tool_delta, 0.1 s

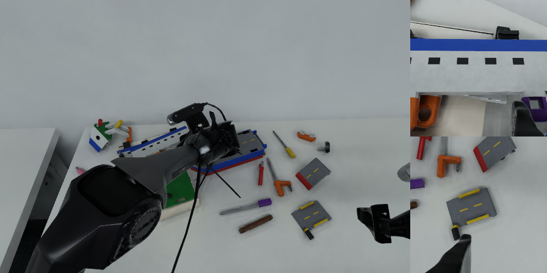R 307 406 200, -5 79 61, 100 0 8, 99. L -56 519 474, -38 68 63, 85 0 52, 24. Camera 585, -2 73 68, 100 3 0

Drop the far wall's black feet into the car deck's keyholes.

R500500500500500500500 L498501507499500500499
